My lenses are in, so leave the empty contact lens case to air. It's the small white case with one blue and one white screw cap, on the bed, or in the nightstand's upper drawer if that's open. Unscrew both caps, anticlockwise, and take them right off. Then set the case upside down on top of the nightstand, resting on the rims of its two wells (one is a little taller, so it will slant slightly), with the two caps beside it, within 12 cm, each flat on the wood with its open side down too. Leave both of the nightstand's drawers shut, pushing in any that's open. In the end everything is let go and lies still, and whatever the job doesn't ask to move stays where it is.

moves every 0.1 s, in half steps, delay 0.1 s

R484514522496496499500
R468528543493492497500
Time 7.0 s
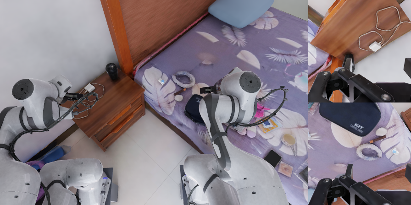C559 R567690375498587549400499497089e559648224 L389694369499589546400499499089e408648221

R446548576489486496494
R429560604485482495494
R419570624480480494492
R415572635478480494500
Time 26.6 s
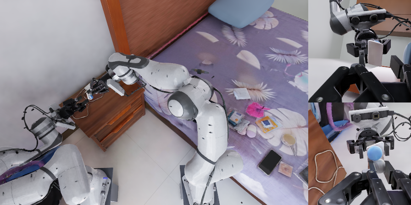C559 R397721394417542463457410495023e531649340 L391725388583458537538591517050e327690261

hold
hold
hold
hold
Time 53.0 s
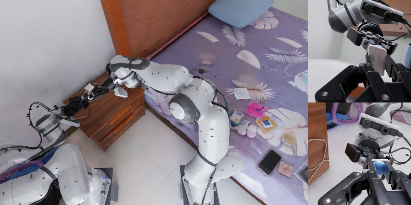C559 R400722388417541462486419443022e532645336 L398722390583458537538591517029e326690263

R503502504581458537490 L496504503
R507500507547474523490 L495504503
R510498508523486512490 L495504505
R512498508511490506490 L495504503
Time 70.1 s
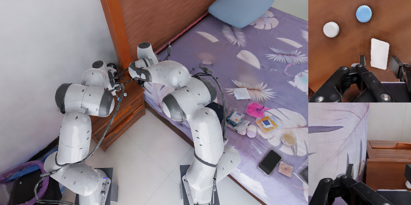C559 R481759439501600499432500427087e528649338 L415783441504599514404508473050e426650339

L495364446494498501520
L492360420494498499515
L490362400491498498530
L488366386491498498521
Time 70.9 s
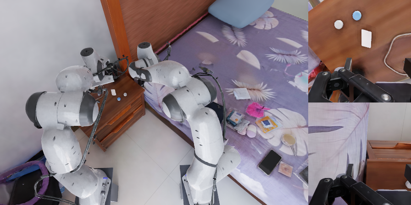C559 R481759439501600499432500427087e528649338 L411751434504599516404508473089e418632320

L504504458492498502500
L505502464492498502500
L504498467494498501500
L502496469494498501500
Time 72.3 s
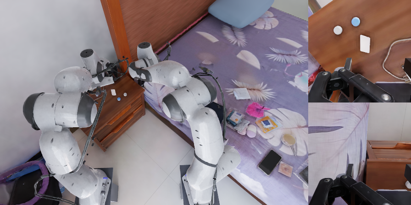C559 R481759439501600499432500427087e528649338 L411752430504599513404507473089e417631318

L504494487
L502496491
L501498494
L499498496
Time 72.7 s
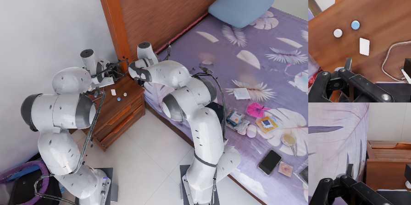C559 R481759439501600499432500427087e528649338 L412751428504599512404507472089e417631316

L499498496
L499498496
L501498496
L501498496
L501498496
L502498498
L502498498
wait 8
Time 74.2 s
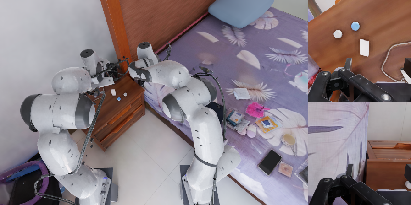C559 R481759439501600499432500427087e528649338 L412751428504599512404507472089e417630316

hold
hold
hold
hold
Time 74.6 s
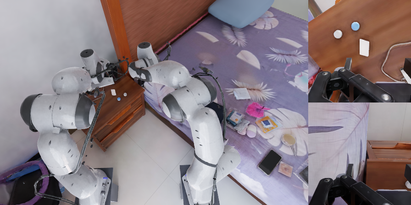C559 R481759439501600499432500427087e528649338 L412751428504599512404507472089e417630316

done
